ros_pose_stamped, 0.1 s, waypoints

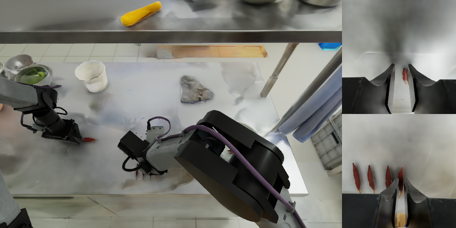R 262 47 24, 45 3 -89, 8 -100 1, 9. L 357 383 15, -1 0 -100, 100 -8 -1, 21. Camera 23 -28 700, 58 4 -82, 7 -100 -1
right_pose: {position: {x: 0.2617, y: 0.0471, z: 0.0237}, orientation: {x: -0.972, y: -0.039, z: -0.230, w: 0.005}}
right_gripper: {position: 0.0086}
left_pose: {position: {x: 0.3573, y: 0.3834, z: 0.0149}, orientation: {x: -0.736, y: -0.677, z: 0.003, w: 0.001}}
left_gripper: {position: 0.0205}

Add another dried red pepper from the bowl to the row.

right_pose: {position: {x: 0.2611, y: 0.0447, z: 0.0203}, orientation: {x: -0.973, y: -0.035, z: -0.229, w: 0.003}}
right_gripper: {position: 0.0067}
left_pose: {position: {x: 0.3570, y: 0.3853, z: 0.0149}, orientation: {x: -0.741, y: -0.671, z: 0.000, w: 0.000}}
left_gripper: {position: 0.0208}
